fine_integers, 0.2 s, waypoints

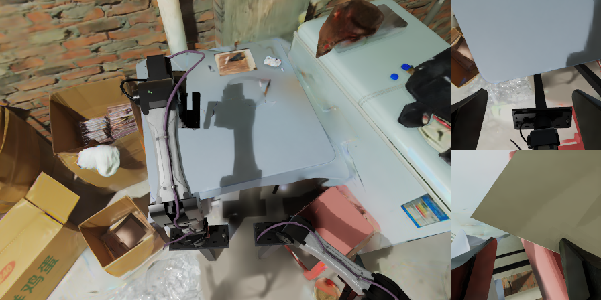R -92 -472 481, 68 -67 -29, -20 21 -96, 65. L 275 178 1009, 47 -2 -88, -7 -100 -2, 87. Camera -160 48 1639, 48 -1 -88, -5 -100 -2
-9240,-47153,48109,-8367,20408,-15074,6537,27495,17805,100893,30452,-1126,7600,8700

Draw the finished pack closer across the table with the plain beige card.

-9243,-47150,48103,-8409,20379,-15077,6606,30802,11639,100693,29655,-3690,7962,8184
